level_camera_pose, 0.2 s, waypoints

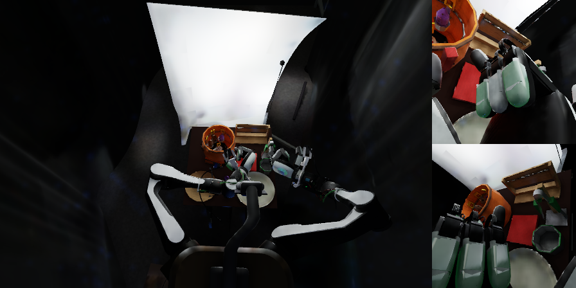R 289 1006 568, 18 63 76, 98 -15 -11, 94, tips 40 132 71, 42 10 78, 22 76 6, 35 73 -11, 48 73 -25. L 54 1074 588, -49 63 60, 83 10 55, 39, tips 31 -102 73, 31 -38 77, 20 -73 13, 36 -71 1, 49 -73 -16. Camera 1256, -2 86 51, 100 2 0
R572751392518563576598485489094t500500500i500500500m500500500r500500500l500500500 L513769397451563560583510555039t500500500i500500500m500500500r500500500l500500500

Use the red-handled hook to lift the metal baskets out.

L514770397451562561583512554045
